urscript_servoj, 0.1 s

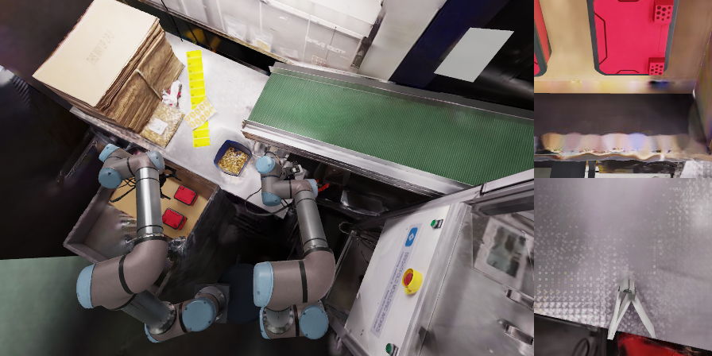R joints 97 -63 100 -119 -116 107, 568 -139 811, -7 -46 -88, 99 -14 0, 53. L joints 110 -60 78 -70 -122 146, 496 398 928, -30 -68 -67, 91 -41 0, 87. Camera 274 -37 2114, 24 2 -97, 6 -100 -1
servoj([1.6925, -1.0952, 1.7418, -2.0821, -2.0308, 1.8727]) # right
rq_move(101) # right
servoj([1.9200, -1.0533, 1.3664, -1.2302, -2.1355, 2.5518]) # left
rq_move(1) # left

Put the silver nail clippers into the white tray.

servoj([1.6931, -1.0655, 1.7559, -2.1282, -2.0309, 1.8741]) # right
rq_move(102) # right
rq_move(0) # left
